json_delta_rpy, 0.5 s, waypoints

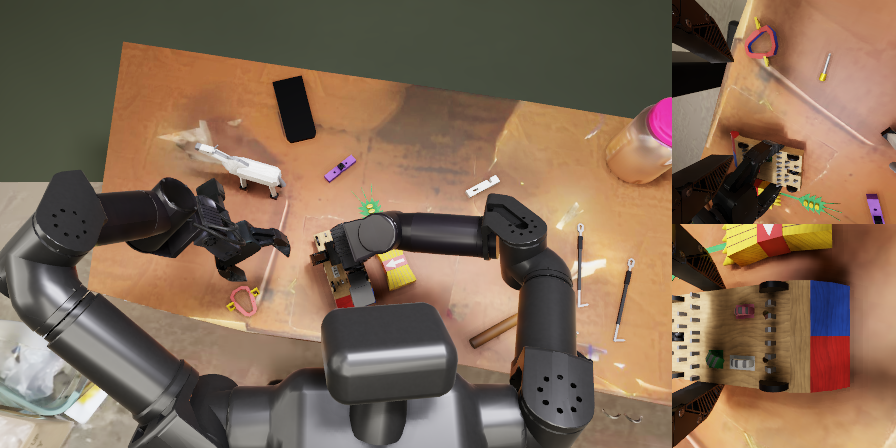R 388 35 9, 24 8 -97, -31 95 0, 99. L 316 190 144, -12 -38 -92, 41 -86 30, 103. Camera 13 58 1315, 32 -1 -95, -1 -100 1

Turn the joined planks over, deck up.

{"right": {"position": {"x": 1.2, "y": 1.3, "z": 2.9}, "rotation": {"roll": 0.4, "pitch": -0.1, "yaw": -0.1}, "grip": 0.49}, "left": {"rotation": {"roll": -0.1, "pitch": 0.0, "yaw": 0.0}}}
